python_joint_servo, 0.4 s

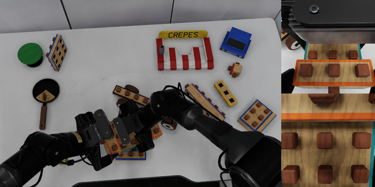R joints 37 109 -72 31 47 -94, 267 9 101, -6 45 -89, 93 35 11, 95. L joints -39 78 -46 -21 31 49, 238 66 162, 29 -49 -82, -93 -36 -11, 95. Camera 24 -13 940, 40 -2 -92, -6 -100 0
right.servo_j([0.652, 1.902, -1.251, 0.535, 0.828, -1.644])
right.gripper.move(0.095)
left.servo_j([-0.675, 1.363, -0.806, -0.369, 0.533, 0.848])
left.gripper.move(0.095)

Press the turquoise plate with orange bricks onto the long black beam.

right.servo_j([0.653, 1.900, -1.247, 0.535, 0.824, -1.642])
right.gripper.move(0.055)
left.servo_j([-0.676, 1.360, -0.810, -0.363, 0.541, 0.841])
left.gripper.move(0.099)
